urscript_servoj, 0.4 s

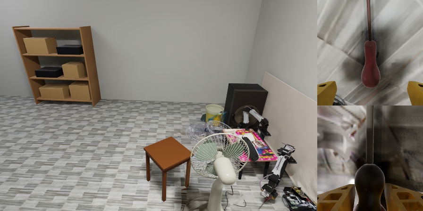R joints -64 163 57 32 -5 26, 156 -529 23, 20 -21 -96, -98 -1 -20, 30. L joints 45 161 100 -34 0 8, 296 538 88, -7 -5 -100, 59 -81 0, 77. Camera 1353 1783 1640, 0 -90 -43, -100 0 0
servoj([-1.1255, 2.8367, 0.9885, 0.5563, -0.0801, 0.4608]) # right
rq_move(172) # right
servoj([0.7829, 2.8102, 1.7427, -0.5897, -0.0028, 0.1472]) # left
rq_move(45) # left

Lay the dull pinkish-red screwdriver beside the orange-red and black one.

servoj([-1.1305, 2.5028, 0.8085, 0.3989, -0.0919, 0.3538]) # right
rq_move(255) # right
rq_move(43) # left
